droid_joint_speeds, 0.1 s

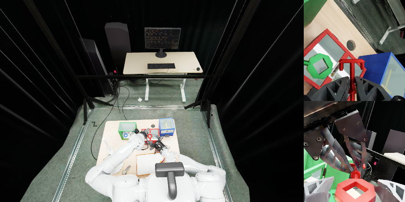R joints -74 -55 24 -110 16 0 -27, 405 86 238, 77 64 -2, 63 -74 25, 54. L joints 64 -38 -50 -127 -126 -10 68, 438 117 243, 63 -23 -74, 48 -63 61, 6. Camera -57 72 1274, 64 -1 -77, -3 -100 -1

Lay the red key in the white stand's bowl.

[-0.13, 0.21, -0.01, -0.20, -0.04, -0.06, -0.07, 0.30, 0.00, -0.01, 0.00, 0.01, 0.01, 0.00, 0.00, 1.00]
